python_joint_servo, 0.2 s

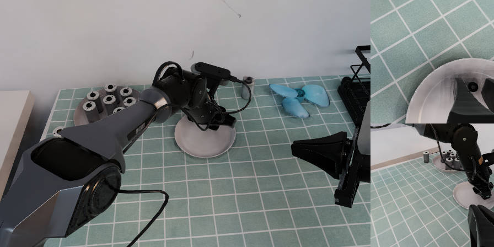R joints 4 82 -31 -79 -55 46, 297 -122 193, 49 81 -32, 85 -52 -1, 0. L joints -29 141 -121 0 42 0, 520 -6 24, 43 -25 -87, -52 -86 0, 22. Camera 18 36 566, 67 3 -74, -1 -100 -5
right.servo_j([0.064, 1.432, -0.534, -1.378, -0.957, 0.796])
right.gripper.move(0.000)
left.servo_j([-0.500, 2.465, -2.106, 0.005, 0.734, 0.002])
left.gripper.move(0.022)

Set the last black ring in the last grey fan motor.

left.servo_j([-0.501, 2.467, -2.098, -0.001, 0.718, 0.011])
left.gripper.move(0.021)
